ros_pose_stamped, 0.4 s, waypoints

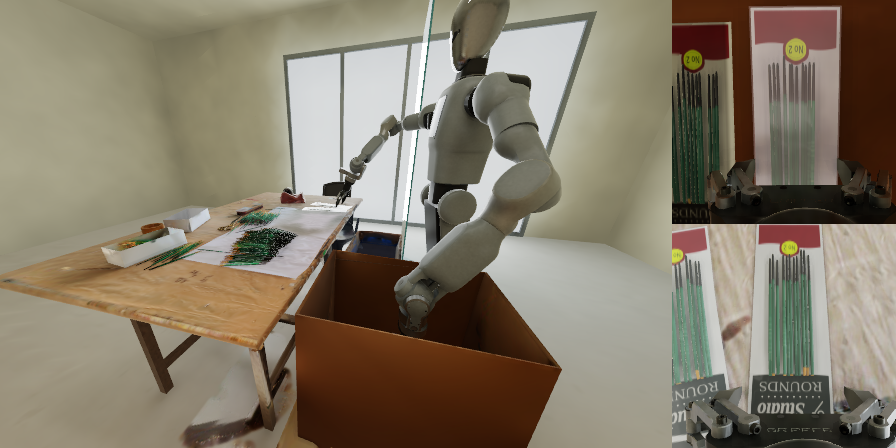R 501 -415 9, 38 -16 -91, -38 -93 0, 95. L 267 485 -295, 1 0 -100, -97 24 -1, 77. Camera 455 953 362, 4 -94 -34, -100 -5 0
right_pose: {position: {x: 0.5012, y: -0.4147, z: 0.0086}, orientation: {x: 0.960, y: -0.187, z: 0.206, w: 0.041}}
right_gripper: {position: 0.0949}
left_pose: {position: {x: 0.2665, y: 0.4851, z: -0.2953}, orientation: {x: -0.616, y: 0.788, z: -0.005, w: 0.002}}
left_gripper: {position: 0.0770}

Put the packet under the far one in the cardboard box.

right_pose: {position: {x: 0.5043, y: -0.4142, z: 0.0037}, orientation: {x: 0.959, y: -0.188, z: 0.210, w: 0.041}}
right_gripper: {position: 0.0944}
left_pose: {position: {x: 0.2658, y: 0.4871, z: -0.3009}, orientation: {x: -0.616, y: 0.788, z: -0.003, w: 0.003}}
left_gripper: {position: 0.0652}
